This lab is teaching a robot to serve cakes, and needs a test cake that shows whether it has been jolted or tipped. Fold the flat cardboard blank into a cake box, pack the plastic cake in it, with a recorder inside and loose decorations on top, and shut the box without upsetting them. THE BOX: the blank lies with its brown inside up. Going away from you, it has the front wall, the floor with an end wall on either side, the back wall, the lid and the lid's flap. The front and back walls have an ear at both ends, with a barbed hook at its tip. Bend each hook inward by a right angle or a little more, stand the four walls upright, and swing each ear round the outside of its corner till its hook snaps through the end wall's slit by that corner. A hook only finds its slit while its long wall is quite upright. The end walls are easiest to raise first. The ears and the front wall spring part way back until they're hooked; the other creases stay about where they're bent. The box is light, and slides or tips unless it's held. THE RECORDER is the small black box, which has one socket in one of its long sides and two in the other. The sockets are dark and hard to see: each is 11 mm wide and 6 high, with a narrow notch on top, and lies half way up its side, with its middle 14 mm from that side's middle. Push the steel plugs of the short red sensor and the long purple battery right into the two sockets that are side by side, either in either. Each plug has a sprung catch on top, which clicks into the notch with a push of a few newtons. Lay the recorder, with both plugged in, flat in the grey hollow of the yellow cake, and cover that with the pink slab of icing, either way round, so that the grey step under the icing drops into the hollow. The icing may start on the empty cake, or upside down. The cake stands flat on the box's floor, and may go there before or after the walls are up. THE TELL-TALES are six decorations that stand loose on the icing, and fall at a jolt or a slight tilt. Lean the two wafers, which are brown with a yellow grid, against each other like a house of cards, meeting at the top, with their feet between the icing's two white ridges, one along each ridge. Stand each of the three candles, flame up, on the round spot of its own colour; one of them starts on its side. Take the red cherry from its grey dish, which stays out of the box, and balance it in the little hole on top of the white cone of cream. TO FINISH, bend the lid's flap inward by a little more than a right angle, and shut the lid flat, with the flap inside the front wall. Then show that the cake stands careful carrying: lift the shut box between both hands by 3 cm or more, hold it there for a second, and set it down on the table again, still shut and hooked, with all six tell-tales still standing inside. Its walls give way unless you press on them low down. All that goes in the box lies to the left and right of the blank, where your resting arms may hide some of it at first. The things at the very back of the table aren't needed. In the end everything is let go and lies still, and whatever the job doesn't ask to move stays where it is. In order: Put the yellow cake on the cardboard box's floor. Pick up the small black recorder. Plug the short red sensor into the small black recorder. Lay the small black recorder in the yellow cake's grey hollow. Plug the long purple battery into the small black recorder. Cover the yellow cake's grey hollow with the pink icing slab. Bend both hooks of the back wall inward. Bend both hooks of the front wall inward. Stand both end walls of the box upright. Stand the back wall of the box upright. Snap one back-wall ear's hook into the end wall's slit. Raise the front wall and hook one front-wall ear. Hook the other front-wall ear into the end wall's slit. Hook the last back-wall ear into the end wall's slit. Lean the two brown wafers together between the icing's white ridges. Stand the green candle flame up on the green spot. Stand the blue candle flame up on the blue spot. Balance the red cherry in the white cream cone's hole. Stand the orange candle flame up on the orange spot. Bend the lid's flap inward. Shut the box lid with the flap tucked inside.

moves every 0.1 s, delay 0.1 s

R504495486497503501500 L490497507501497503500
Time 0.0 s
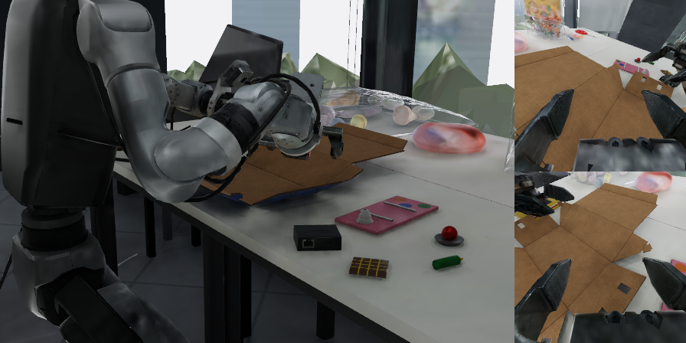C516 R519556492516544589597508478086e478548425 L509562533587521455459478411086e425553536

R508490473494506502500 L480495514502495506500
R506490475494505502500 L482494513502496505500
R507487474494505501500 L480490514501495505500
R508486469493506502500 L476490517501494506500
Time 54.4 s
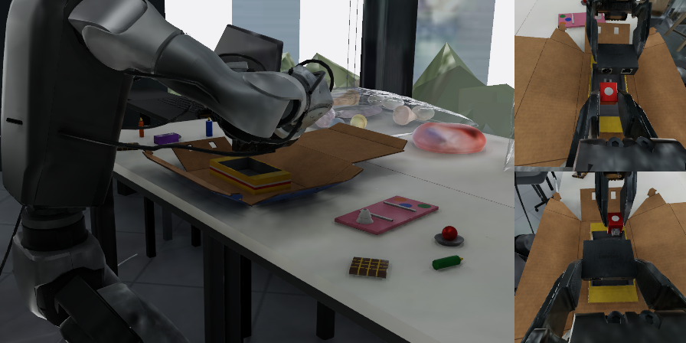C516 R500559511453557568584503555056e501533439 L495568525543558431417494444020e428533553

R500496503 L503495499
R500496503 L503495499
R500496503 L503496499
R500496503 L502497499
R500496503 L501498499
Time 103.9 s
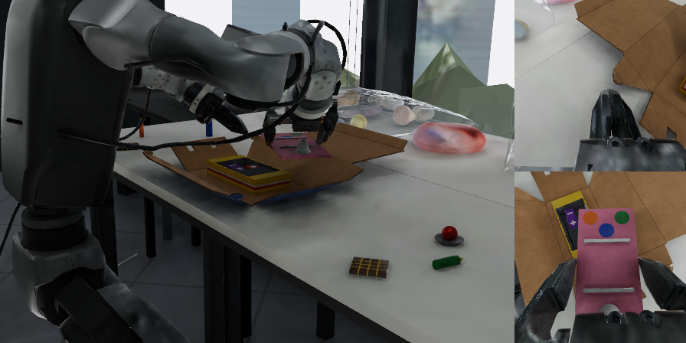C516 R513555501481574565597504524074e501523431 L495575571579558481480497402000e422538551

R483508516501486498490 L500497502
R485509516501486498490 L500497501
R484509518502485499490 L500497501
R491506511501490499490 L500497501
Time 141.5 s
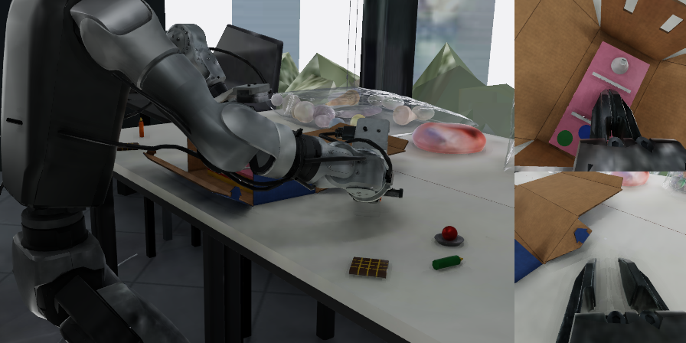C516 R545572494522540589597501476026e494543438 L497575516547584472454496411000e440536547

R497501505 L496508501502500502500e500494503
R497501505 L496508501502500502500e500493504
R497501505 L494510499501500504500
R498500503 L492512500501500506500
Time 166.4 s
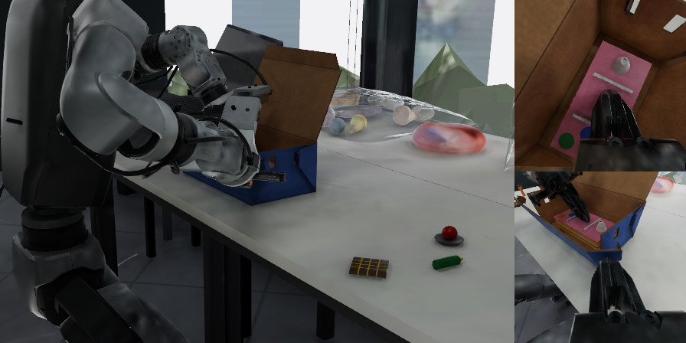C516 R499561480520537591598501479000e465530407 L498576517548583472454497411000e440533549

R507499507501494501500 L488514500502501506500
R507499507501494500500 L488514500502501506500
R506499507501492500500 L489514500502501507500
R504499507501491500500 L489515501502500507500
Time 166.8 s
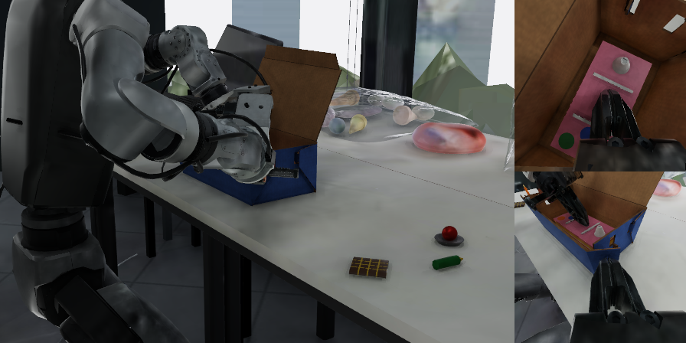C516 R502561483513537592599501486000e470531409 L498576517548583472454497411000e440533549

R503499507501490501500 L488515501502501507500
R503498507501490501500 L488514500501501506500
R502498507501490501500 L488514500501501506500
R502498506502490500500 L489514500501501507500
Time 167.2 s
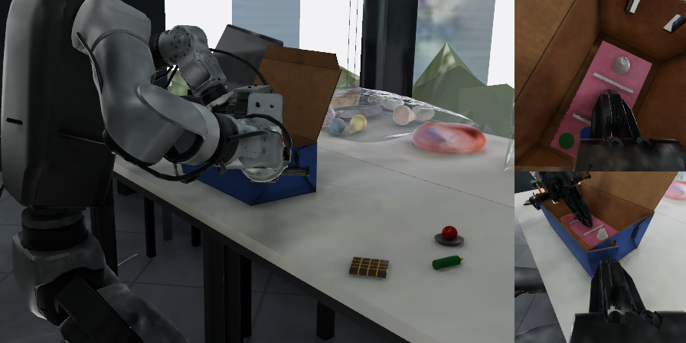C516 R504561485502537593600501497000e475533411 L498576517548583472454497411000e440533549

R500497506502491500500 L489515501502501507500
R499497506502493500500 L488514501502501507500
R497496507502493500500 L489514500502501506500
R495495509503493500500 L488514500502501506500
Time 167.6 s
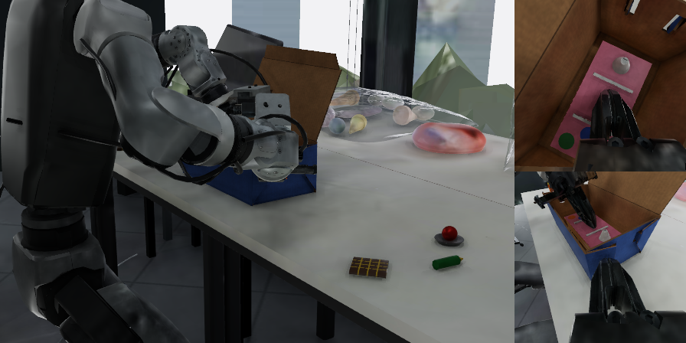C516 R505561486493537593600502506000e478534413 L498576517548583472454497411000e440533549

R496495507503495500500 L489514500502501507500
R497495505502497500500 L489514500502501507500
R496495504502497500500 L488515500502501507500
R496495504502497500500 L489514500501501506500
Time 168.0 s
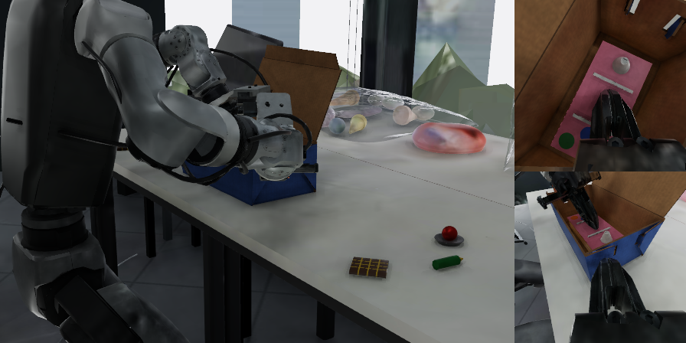C516 R505561487490537593600502510000e479535414 L498576517548584473454497411000e440533549

R496495504502498500500 L489514500501501506500
R496495504502498500500 L489514500501501506500
R500496501497497499500 L489514500502501506500
R502498498492497499500 L489514500502501506500
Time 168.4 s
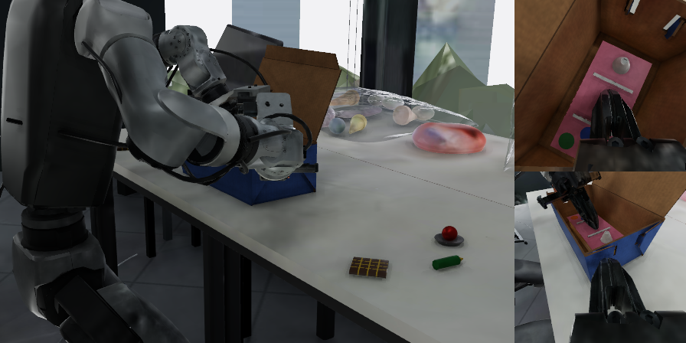C516 R505561487490537592599502510000e479534414 L498576517548583472454497411000e440533549

R507498492492497499500 L489514500502500507500
R510498489494499499500 L489515500502500507500
R511497490497500499500 L489514500502501507500
R511497491 L489514499501501506500
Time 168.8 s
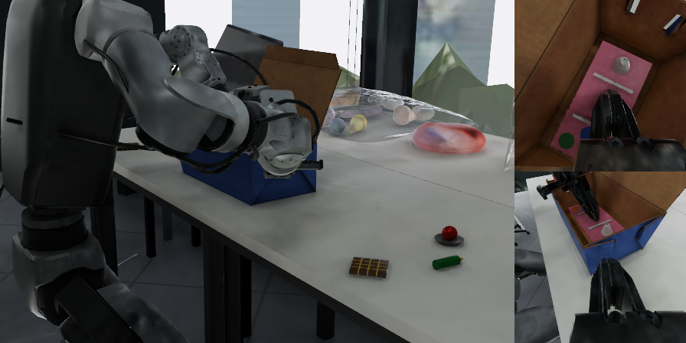C516 R506561485487546588599502513000e481531413 L498576517548584473454497411000e440533549

R510497492 L489514499501501506500
R510496492 L489514500501501506500
R509496493 L489514499501501506500
R509496493 L489514499501501506500
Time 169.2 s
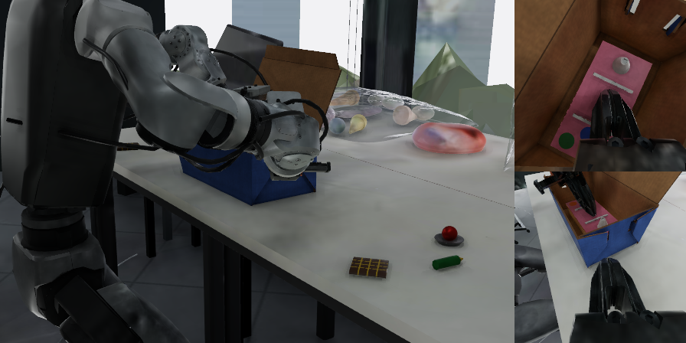C516 R508561482487547587599503513000e481530413 L498576517548584473454497411000e440533549

R509496493 L489514500501501507500
R508496495 L489514500501501507500
R507495497 L488514499501501506500
R505495499 L489514499502501506500
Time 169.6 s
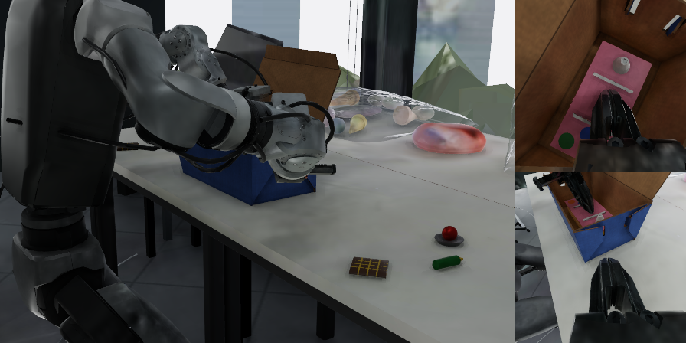C516 R510561480487547587599503513000e481530413 L498576517548584472454497411000e440533549

R505495500 L489514500502501506500
R504496500 L488515500502500507500
R504496500 L488514500502501507500
R504496500 L489514500502501506500
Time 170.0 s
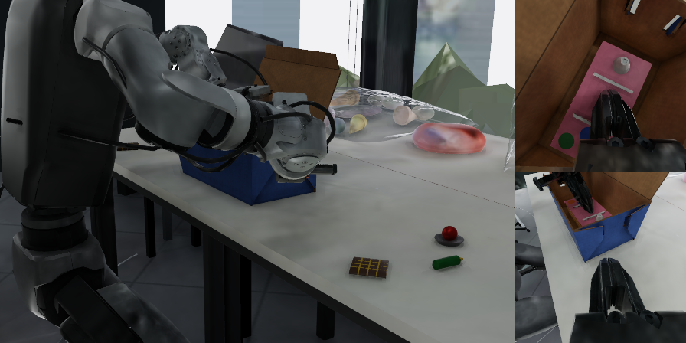C516 R510561480487547587599503513000e481529413 L498576517548583473454497411000e440533549

R504496500 L489514499501501506500
R504496500 L489514500501501506500
R503497501 L488514500501501507500
R502498501 L489514500501501507500
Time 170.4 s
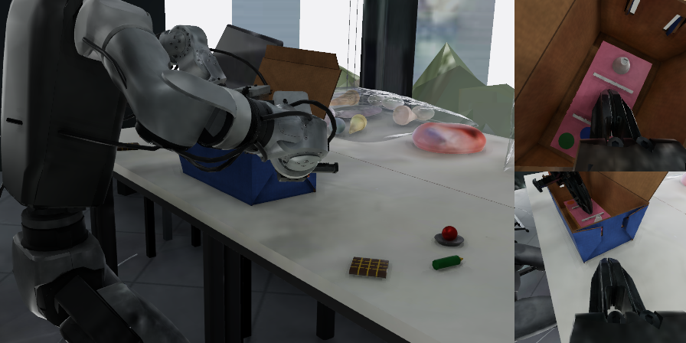C516 R510561480487546588599503513000e481529413 L498576517548583473454497411000e440533549

R502499500 L489514500502501507500
R501499500 L488514499502501506500
L488514499502501506500
R501498501 L489514499501501506500
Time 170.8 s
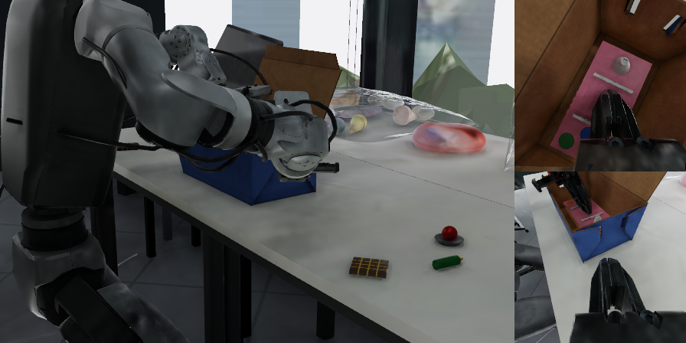C516 R511560479488546588599502513000e481529413 L498576517548583473454497411000e440533549

L489515500501501507500
L489514500501501507500
L492509498501501505500
L495504497500501503500
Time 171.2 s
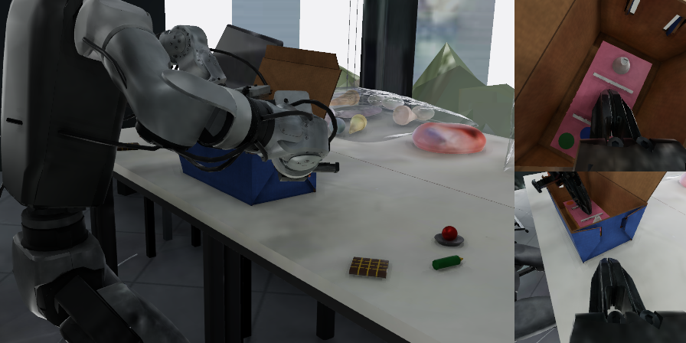C516 R511560479488546588599502513000e481529413 L498576517548583473454497411000e440533549

L498500497500501501500
L500498496499501500500
L501487496
L502475495499501499500
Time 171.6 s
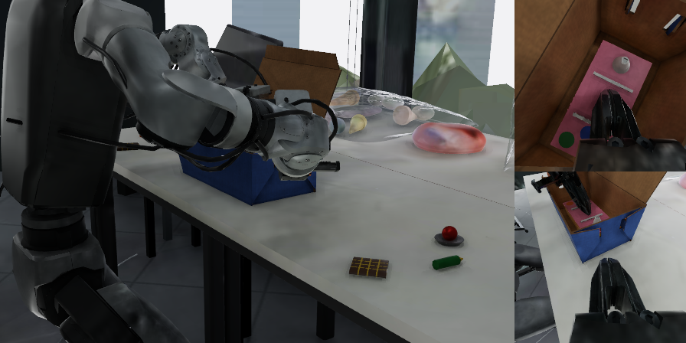C516 R511560480488546588599502513000e481529413 L498576517547584473455496411000e440533549

R497487506497500499500 L502464496499501497500
R495474511493500499500 L499461497498501496500
R488473522490499499500 L495468501496500494500e490482512
R484479530490500501500 L493475505495499491500e479487515
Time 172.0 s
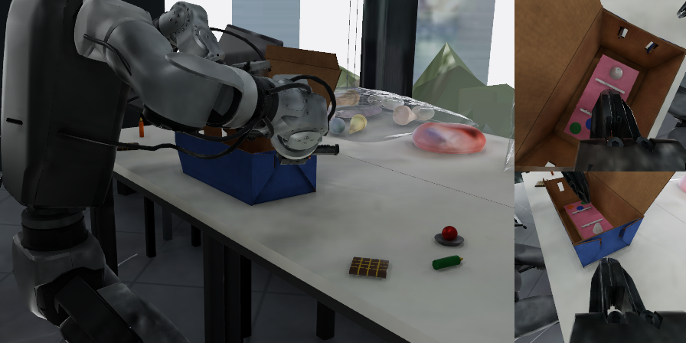C516 R510554482488551585599500513000e484524413 L498565518550582472455497411000e441529550

R483485531489501501500 L494480504494499489500
R481500529487501502500 L493483499493500487500
R481512529487501503500 L493482504493499486500
R481519530487501503500 L494481506494499484500
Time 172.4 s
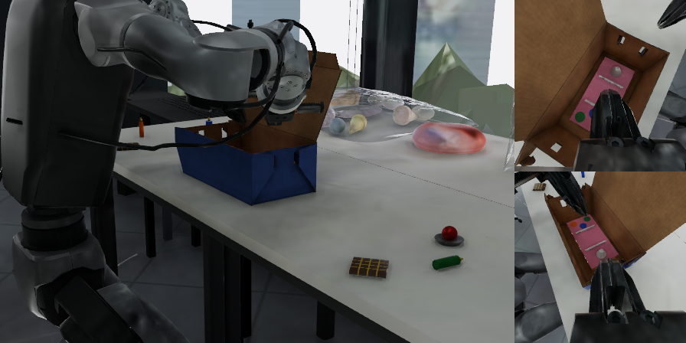C516 R506546496490559580599498514000e492521420 L494559521559574469458496410000e431527554

R481525529486501503500 L493480507495498484500
R482528528485501502500 L492480508496498483500
R484529527485502501500 L491480509496498483500
R488529526485502500500 L489481509496498483500
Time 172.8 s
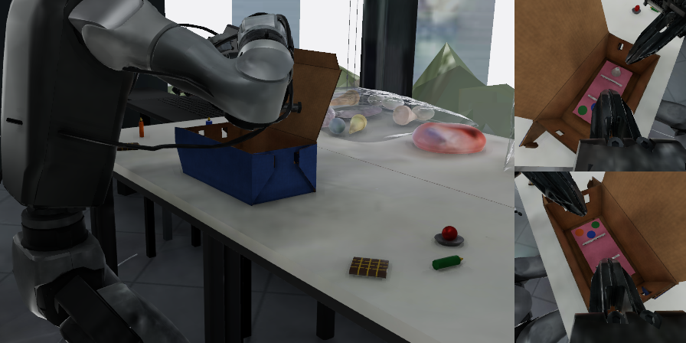C516 R499551510489568573599501514000e501529436 L490555524571562467461496408000e417528555

R489530526484501499500 L487480510496497482500
R491530525485501499500 L486480510496497482500
R494527517488501499500 L480481512497496481500
R498525509491501498500 L474482514497495480500
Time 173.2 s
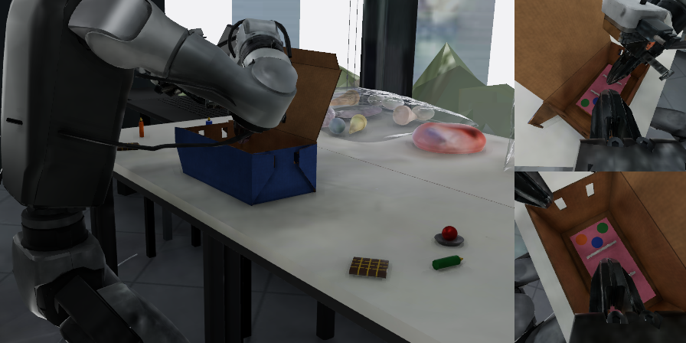C516 R494559520489578561599504513000e503533453 L483553527581548467465494406000e400527551

R500517505494501498500 L479484512499496482500
R501510503497500498500e502495505 L481487512502495483500
R501506501e503493501 L475500511502494489500e469502469
R499506500499499499500 L468510511501493492500e468500464
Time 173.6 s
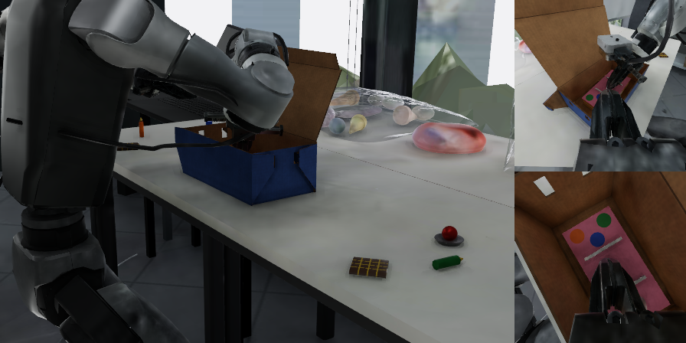C516 R494565522491583555599503511000e502534457 L474551531590533472472495404000e385527541

R497506500 L474518510502493496500
R498505500498500500500 L480525507502494500500
R498505498 L484530503501495504500
R498506497497499500500 L486527500500496505500
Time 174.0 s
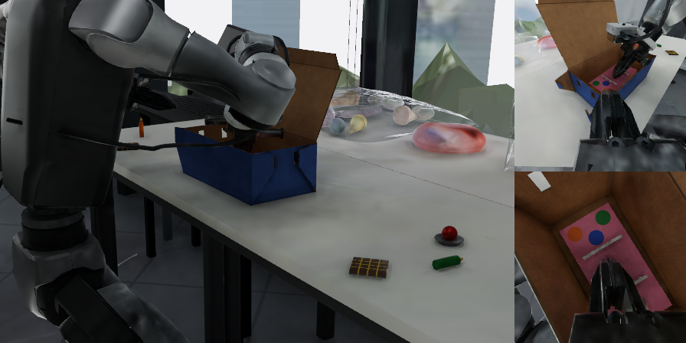C516 R494566521491583555599503511000e503533456 L466556535594529481481498402000e378528531

R498507496497499500500 L490524499499497505500
R498508496496499500500 L493521498499497505500
R498509495496499500500e502496501 L495520497499497505500
R498509494496499500500e502496501 L496517497499498505500
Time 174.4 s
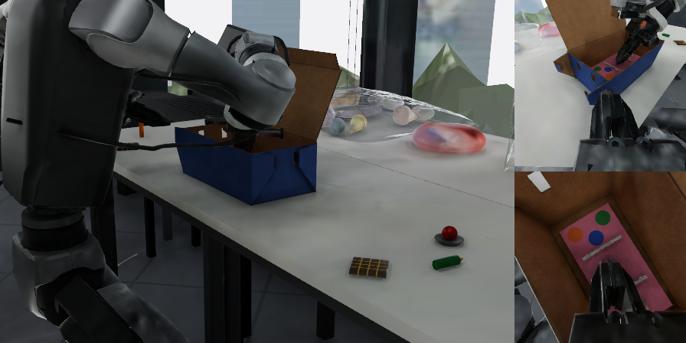C516 R494566522491583555599503511000e503533456 L463563536593534485484498401000e377529528

R497509494496499500500 L496516497498498505500
R497510494495499500500 L495514497498498504500
R497510494495499500500 L495512497498499503500
R497512492494499500500 L496509497
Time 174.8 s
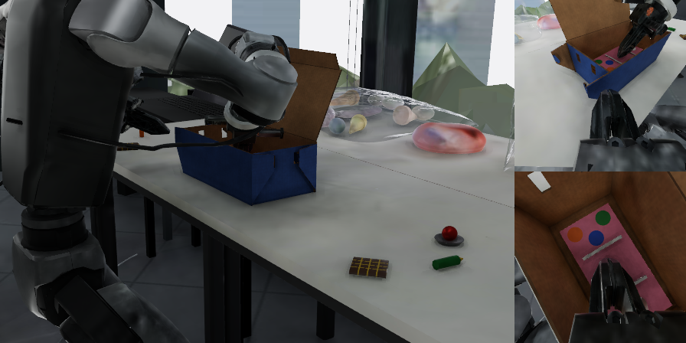C516 R494566522491583555599503511000e503532456 L462567536592537487487497401000e377530528

R496514490493499500500 L497506496
R496514490493499500500 L498504496
R497514491494499500500 L498504496
R497514491494499501500 L498504496
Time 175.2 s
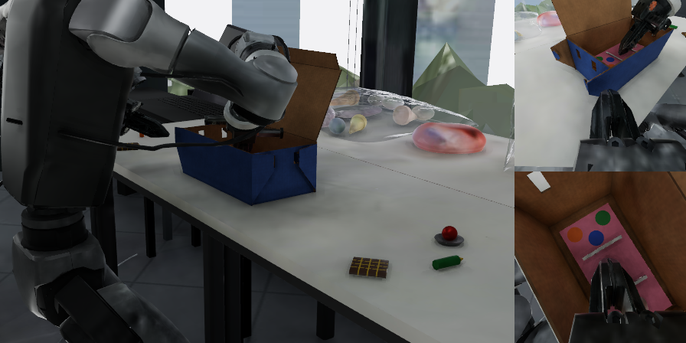C516 R494566522491583555599503511000e503531456 L462568536592538487487497401000e377531528

R497513491494499501500 L497504496
R497513491494499500500 L497503496
R497513491494499500500 L497503496
R496513491494499500500 L498503496
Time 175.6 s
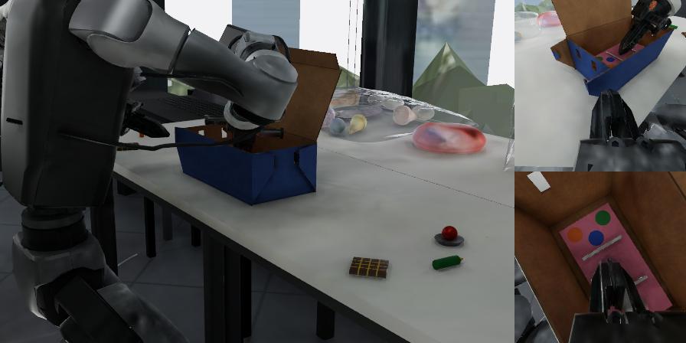C516 R494566522491583555599503511000e503531456 L462568536592538487487497401000e377531528

R496513491494499500500 L498503496
R496513491494499500500 L498503496
R497513491494499500500 L498503496
R497513491494499500500 L498503496
R496513491494499500500 L498503496
R496513491494499500500 L498502497
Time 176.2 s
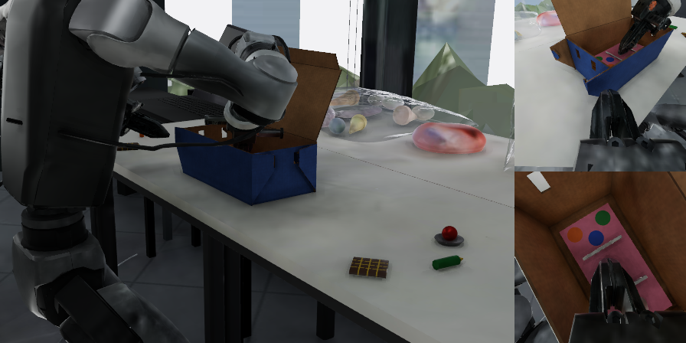C516 R494566522491583555599503511000e503531456 L462568536592538487487497401000e377531528

R497513491494499500500 L498502497
R497513491494498500500 L498502497
R497513491494498500500 L498502497
R497513491494499500500 L498502497
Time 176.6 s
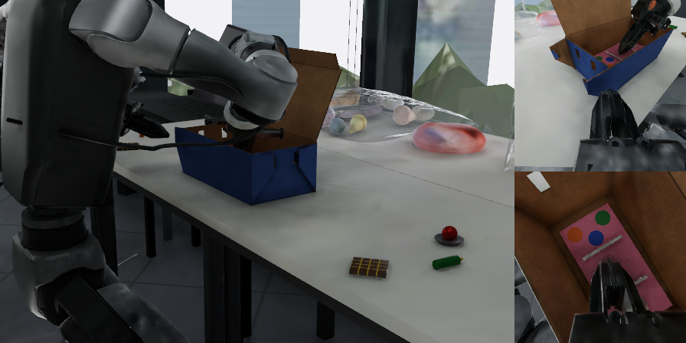C516 R494566522491583555599503511000e503531456 L462568536592538487487497401000e377531528

R497513491494499500500 L498502497
R497513491494499500500 L499501498
R497513491494499500500
R496513491494499501500
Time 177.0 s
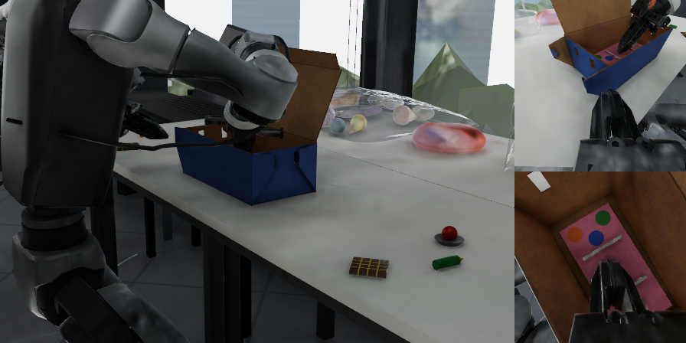C516 R494566522491583555599503511000e503531456 L462569535591538487487496401000e377531528

R496513491494499501500 L506500502
R497513491494499500500 L512500505
R497513491494499500500 L514502506500502500500
R497513491494499500500 L511504506499502501500
R497514491494499500500 L508504505499504501500
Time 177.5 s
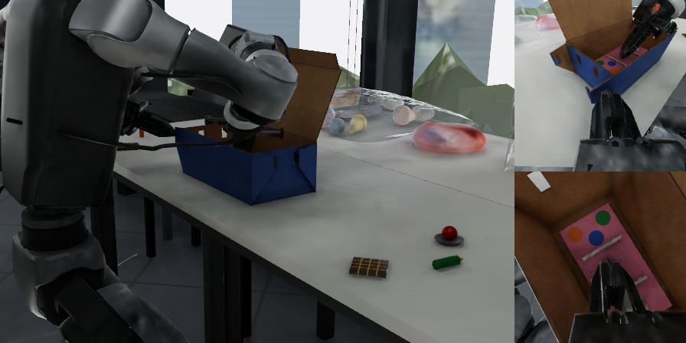C516 R494566522491583555599503511000e503531456 L466568537592537485485498401000e380533530

R497513491494499500500 L508502505499505501500
R496513491494499500500 L508502505499506501500
R496513491494499501500 L508502505499508501500
R496513491494499501500 L508501503499509500500
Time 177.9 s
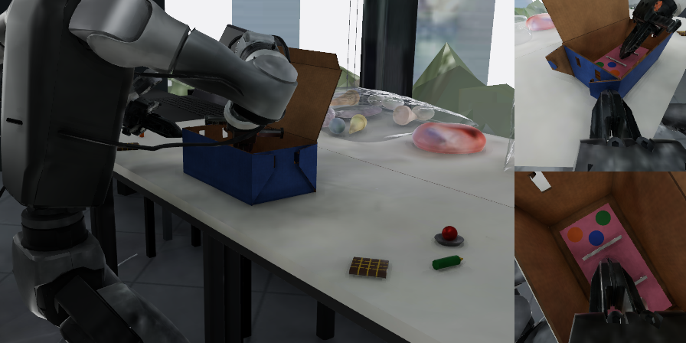C516 R494566522491583555599503511000e503531456 L469569538590537478477498403000e383535534

R496513491494499501500 L508500502499510500500
R497513491494499500500 L507499501499510500500
R497513491494499500500 L507498500499510500500
R497513491494499500500 L506498498499509499500
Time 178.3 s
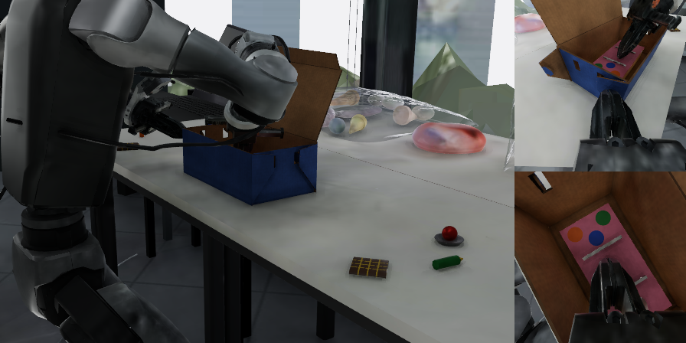C516 R494566522491583555599503511000e503531456 L471569539586538467466498406000e388536538

R496513491494499500500 L506497496499508499500
R496513491494499501500 L506495494498507498500
R496513491494499501500 L506495492498507498500
R496513491494499501500 L504495494498505498500
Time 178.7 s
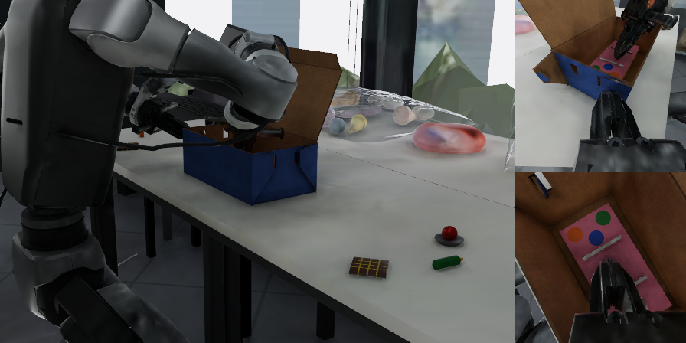C516 R494566522491583555599503511000e503531456 L473570538583539461458497409000e391537540

R496513491494499500500 L503495494499504498500
R496513491494499501500 L502495495499503498500
R496513491494499501500 L502495495499503498500
R495513491494498501500 L502495495499503498500
R496513491494499501500 L502495495499503498500
R496513491494499501500 L500496499501503503500
R495513491494499501500 L499497503504503507500
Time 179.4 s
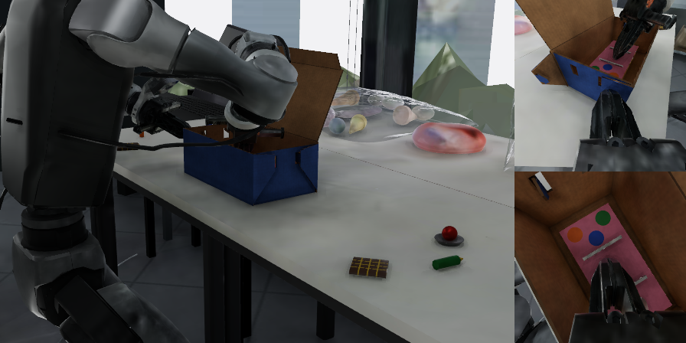C516 R494566522492583555599503511000e503531456 L473569538582539459456497410000e391537541

R496513491494499500500 L495498509504503508500
R496513491494499500500 L494498514503501505500
R495513491494498501500 L495497515
R495513491494498501500 L496497515
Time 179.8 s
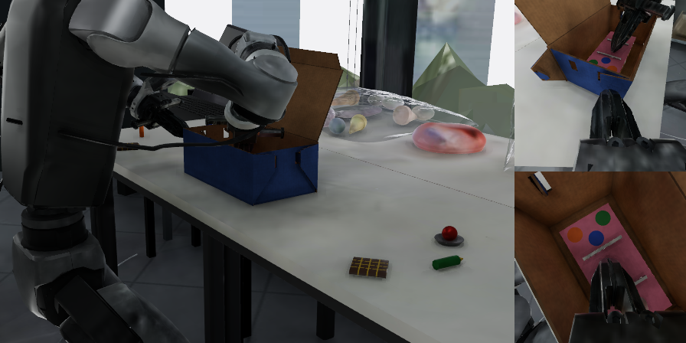C516 R494566522492583555599503511000e503531456 L471570540577547457453497412000e392533544

R496513491494499501500 L496496513
R495513491494499501500 L496496513
R495514491494499501500 L497496512
R496513491494499501500 L498496512
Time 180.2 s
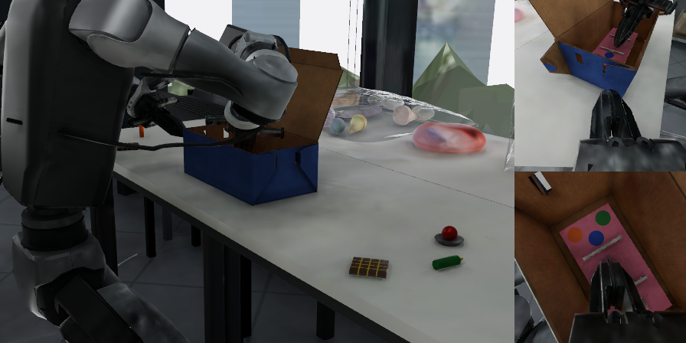C516 R494566522492583555599503511000e503531456 L469570543577548457453497412000e391533544

R496513491494498501500 L497496512
R496513491494499500500 L498496510
R495513491494499501500 L499496508
R495513491494499500500 L501496506
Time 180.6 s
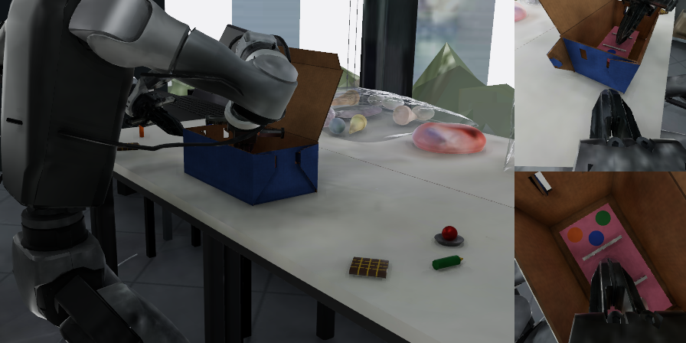C516 R494566522491583555599503511000e503531456 L468570545577548457453497412000e391532544

R495514491494498501500 L501496505
R495514491494498501500 L502496505
R496514491494499501500 L502496504
R495513491494499501500 L502496504
